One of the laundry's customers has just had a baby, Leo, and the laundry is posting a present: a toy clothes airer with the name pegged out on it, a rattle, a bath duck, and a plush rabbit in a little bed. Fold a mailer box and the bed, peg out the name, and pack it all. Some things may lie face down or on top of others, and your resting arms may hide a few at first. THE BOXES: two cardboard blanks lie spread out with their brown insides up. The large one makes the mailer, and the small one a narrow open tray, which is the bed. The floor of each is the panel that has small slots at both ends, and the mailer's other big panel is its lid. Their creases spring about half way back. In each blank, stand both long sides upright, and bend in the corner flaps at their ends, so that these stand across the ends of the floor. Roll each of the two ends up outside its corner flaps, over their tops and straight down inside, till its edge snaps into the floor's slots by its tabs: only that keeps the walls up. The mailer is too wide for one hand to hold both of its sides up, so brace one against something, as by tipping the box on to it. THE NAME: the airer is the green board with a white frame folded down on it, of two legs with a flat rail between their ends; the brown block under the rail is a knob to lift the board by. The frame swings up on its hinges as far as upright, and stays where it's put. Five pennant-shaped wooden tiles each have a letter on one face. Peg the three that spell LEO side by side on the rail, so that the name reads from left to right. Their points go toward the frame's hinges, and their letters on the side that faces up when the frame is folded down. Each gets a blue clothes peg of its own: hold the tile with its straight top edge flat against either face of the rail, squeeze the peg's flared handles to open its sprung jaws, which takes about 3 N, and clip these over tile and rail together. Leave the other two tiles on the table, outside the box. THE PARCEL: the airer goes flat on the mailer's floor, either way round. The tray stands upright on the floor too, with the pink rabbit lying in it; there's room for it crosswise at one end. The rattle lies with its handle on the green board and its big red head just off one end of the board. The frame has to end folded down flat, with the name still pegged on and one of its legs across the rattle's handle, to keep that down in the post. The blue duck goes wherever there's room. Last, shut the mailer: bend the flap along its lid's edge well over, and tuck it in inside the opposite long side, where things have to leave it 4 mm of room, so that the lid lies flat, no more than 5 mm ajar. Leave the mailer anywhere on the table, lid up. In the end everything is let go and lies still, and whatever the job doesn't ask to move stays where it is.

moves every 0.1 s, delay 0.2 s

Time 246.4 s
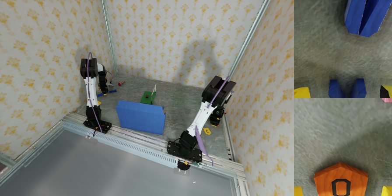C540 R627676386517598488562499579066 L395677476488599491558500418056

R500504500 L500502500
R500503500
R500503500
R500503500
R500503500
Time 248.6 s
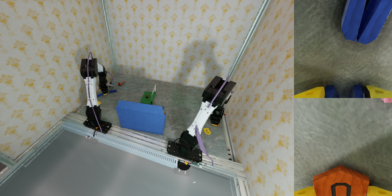C540 R628677386517598487562500579041 L395678476489599492559500419030

R497503499500500501495 L499501500499500500492
R497503499500500501495 L499501500499501500492
R497503499500500501506 L499501500499501500492
R497503499 L499501499499500500492
R497503499 L499501499499500500493
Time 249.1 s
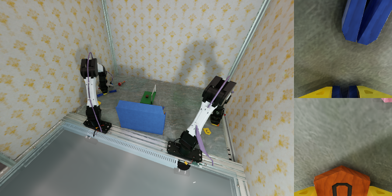C540 R628677386517598487562500579039 L395678476489599492559500419017

R497503499 L499501499499500500495
R497503499 L499501499499500500495
R497503499 L499501499499500500495
R497503499 L499501499499500500495
R497503499 L499501499499500500506
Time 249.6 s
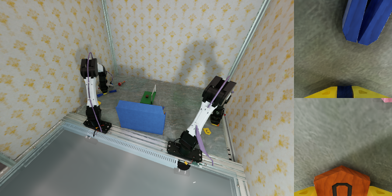C540 R628677386517598487562500579039 L395678476489599492559500419010

R497503499
R497503499
R497503499
R497503499
R497503499
R497503499
R497503499
R497503499
R497503499
R497503499
R497503499
R497503499
R489490500
R481476501
R456468504500499502500
R432460506500498502500
R419465507501497500500
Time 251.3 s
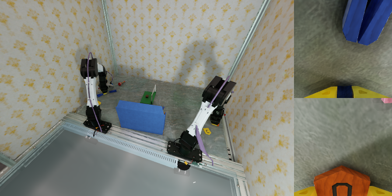C540 R626677386516598487562500579039 L395678476489599492559500419010

R424473505503499498500
R448491499503502497500
R468503496503504498500
R488502499505505497500
R500497506507505495500
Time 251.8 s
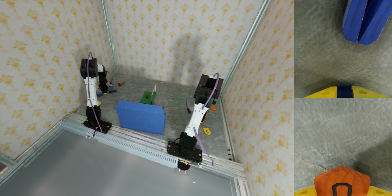C540 R598675389514598484553506584039 L395678476489599492559500419010

R503496508507504495500
R504499507507503496500
R503499507506502496500
R503499507506502496500
R503499506506502496500
